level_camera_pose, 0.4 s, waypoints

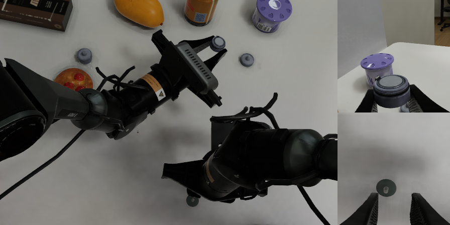R 131 654 137, -3 100 1, 99 3 -16, 26. L 144 590 377, 76 6 64, 64 6 -76, 26. Camera 708, 10 92 39, 99 -10 0
R533664284497600501599503484026 L536647344576506564564506424026

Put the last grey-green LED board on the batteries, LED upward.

R533667283500600500599500486025 L536648344576506565564506424004
